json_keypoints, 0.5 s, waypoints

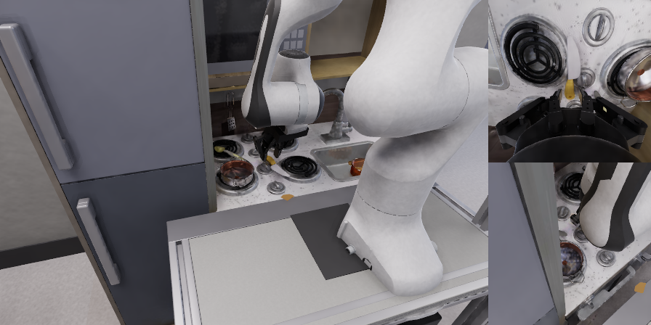R 392 77 103, 23 4 -97, -17 99 0, 38. Camera -308 359 588, 79 -22 -57, -27 -96 0
{"arm": {"points": [364.0, 72.5, 219.3, 396.6, 48.3, 102.7, 386.8, 105.2, 102.5]}}

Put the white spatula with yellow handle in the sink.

{"arm": {"points": [371.4, 71.6, 209.9, 403.5, 48.3, 93.1, 393.4, 105.3, 93.2]}}
